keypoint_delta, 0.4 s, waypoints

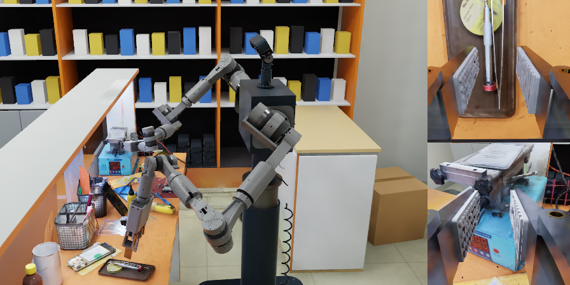R -390 749 2032, -46 26 85, 89 5 46, 24. L -268 859 1334, -25 97 7, 26 0 96, 32. Base. Camera 929, 0 34 94, 100 0 0

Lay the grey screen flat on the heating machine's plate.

R490560536498494500489492498 L500500500501500504499500496 B500500500
